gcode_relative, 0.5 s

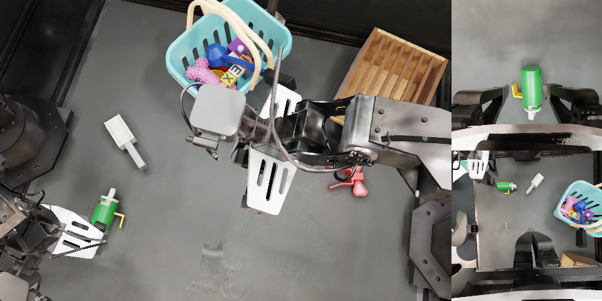R 7 -8 250, 0 50 -86, 100 0 0, 0. L -142 230 78, -1 -4 -100, 10 99 -4, 59. Camera -115 -29 700, 28 8 -96, 24 -97 -1

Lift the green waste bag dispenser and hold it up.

T2 G91 G1 X-0.3 Y0.6 Z-0.2 A0.0 B0.4 C0.1 S59.6
